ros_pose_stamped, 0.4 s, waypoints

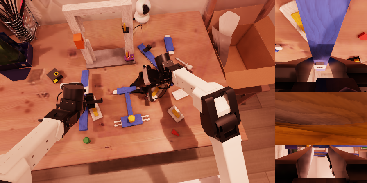R 488 -41 20, 2 86 -51, -100 2 0, 28. L 459 171 59, 62 -3 -79, 5 100 0, 32. Camera 152 -4 752, 40 -7 -91, -16 -99 0
right_pose: {position: {x: 0.4878, y: -0.0409, z: 0.0202}, orientation: {x: -0.609, y: 0.620, z: 0.346, w: 0.354}}
right_gripper: {position: 0.0277}
left_pose: {position: {x: 0.4595, y: 0.1714, z: 0.0595}, orientation: {x: 0.023, y: 0.945, z: -0.007, w: 0.327}}
left_gripper: {position: 0.0319}

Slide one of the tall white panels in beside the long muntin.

right_pose: {position: {x: 0.4784, y: -0.0373, z: 0.0133}, orientation: {x: -0.604, y: 0.625, z: 0.360, w: 0.339}}
right_gripper: {position: 0.0000}
left_pose: {position: {x: 0.4630, y: 0.2170, z: 0.0467}, orientation: {x: 0.026, y: 0.938, z: -0.007, w: 0.345}}
left_gripper: {position: 0.0000}
